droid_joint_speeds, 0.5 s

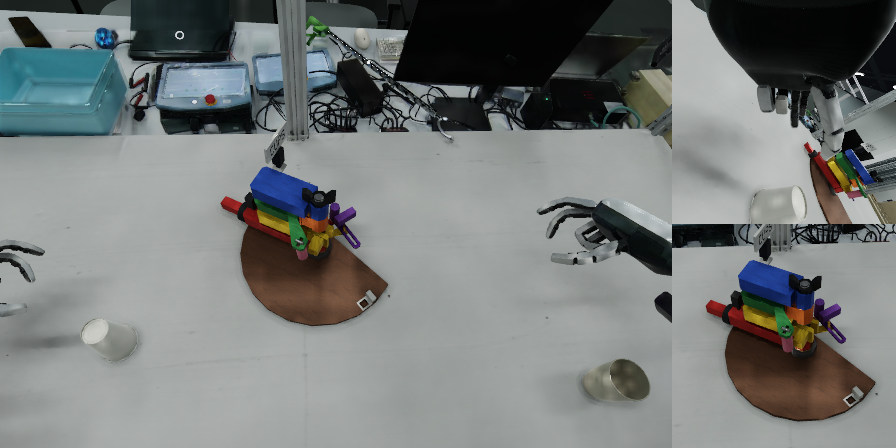R joints 50 -109 127 -200 -77 -43, 494 -492 252, 12 96 -26, 97 -18 -19, 99, tips -27 82 201, -24 195 199, -52 159 185, -19 106 114, -62 116 85. L joints -35 -67 -127 17 64 37, 456 478 201, 18 -98 -7, -95 -19 23, 105, tips -65 -77 185, -59 -196 189, -84 -159 173, -37 -102 119, -80 -117 77. Camera 186 -29 844, 50 -7 -86, -6 -100 5

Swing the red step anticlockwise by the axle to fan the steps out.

[-0.12, -0.10, -0.01, 0.10, 0.12, 0.07, 0.00, 0.000, 0.000, 0.000, 0.000, 0.000, 0.000, 0.000, 0.000, 0.000, 0.000, 0.000, 0.000, 0.000, 0.000, 0.000, 0.00, 0.00, 0.00, 0.00, 0.00, 0.00, 0.00, 0.000, 0.000, 0.000, 0.000, 0.000, 0.000, 0.000, 0.000, 0.000, 0.000, 0.000, 0.000, 0.000, 0.000, 0.000]
